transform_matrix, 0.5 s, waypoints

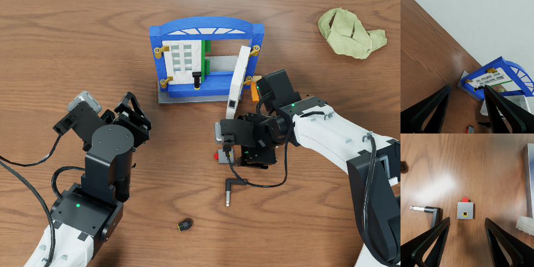R 312 -42 37, 0 51 -86, 100 4 2, 59. L 336 183 210, 92 6 -39, 31 -73 61, 56. Camera 34 36 901, 34 0 -94, 0 -100 0
right matrix: -0.046 0.999 -0.002 0.312 0.857 0.040 0.513 -0.042 0.513 0.022 -0.858 0.037; gripper: 0.059
left matrix: 0.254 0.308 0.917 0.336 0.677 -0.734 0.059 0.183 0.691 0.606 -0.395 0.210; gripper: 0.056

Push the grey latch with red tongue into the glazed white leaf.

right matrix: -0.035 0.999 -0.017 0.307 0.853 0.039 0.520 -0.040 0.520 0.004 -0.854 0.034; gripper: 0.060
left matrix: 0.253 0.308 0.917 0.336 0.676 -0.734 0.060 0.183 0.692 0.605 -0.394 0.210
